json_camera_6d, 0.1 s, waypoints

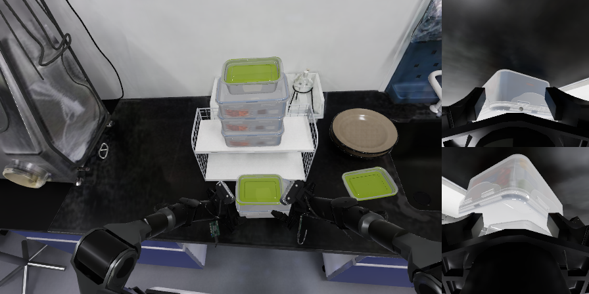R 206 179 760, -46 8 89, -59 72 -37, 86. L 48 212 801, 68 14 72, -49 -64 59, 85. Camera 813, -13 -60 -79
{"right": {"position": [0.206, 0.179, 0.760], "rotation": [0.664, 0.693, 0.279, -0.592, 0.716, -0.369], "gripper": 0.086}, "left": {"position": [0.048, 0.212, 0.801], "rotation": [-0.542, 0.754, 0.370, -0.490, -0.642, 0.590], "gripper": 0.085}}

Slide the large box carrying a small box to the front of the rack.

{"right": {"position": [0.229, 0.206, 0.770], "rotation": [0.655, 0.730, 0.196, -0.621, 0.668, -0.410], "gripper": 0.086}, "left": {"position": [0.036, 0.209, 0.800], "rotation": [-0.542, 0.744, 0.391, -0.483, -0.657, 0.579], "gripper": 0.086}}
